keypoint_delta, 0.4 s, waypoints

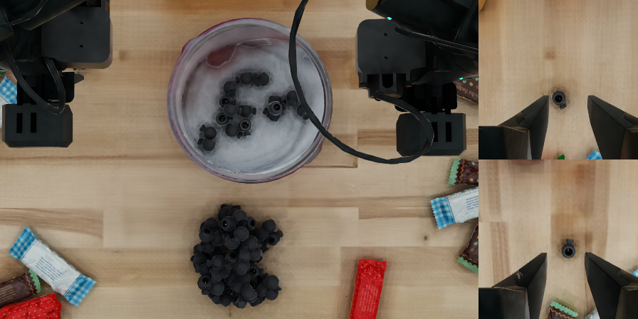R 170 658 104, -22 98 -2, -1 1 100, 28. L -166 655 112, 23 97 -1, 0 -1 -100, 29. Camera 713, 1 100 2, 100 -1 0

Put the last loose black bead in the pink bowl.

R505509502504502495504502504 L491511503494501495494502504
